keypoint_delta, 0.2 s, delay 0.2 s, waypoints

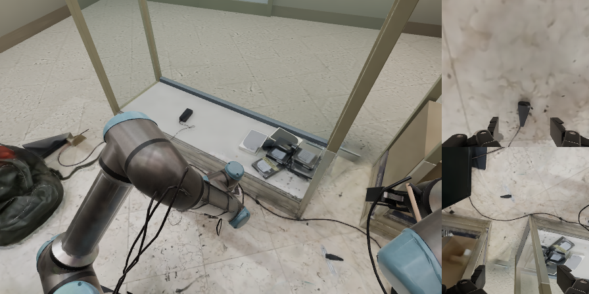R 360 459 247, 18 87 46, -95 3 32, 88. L -49 1046 541, -33 94 -5, 15 0 -99, 66. Camera 1088, 0 75 66, 100 0 0

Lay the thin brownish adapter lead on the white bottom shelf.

L501502500499499503500500494
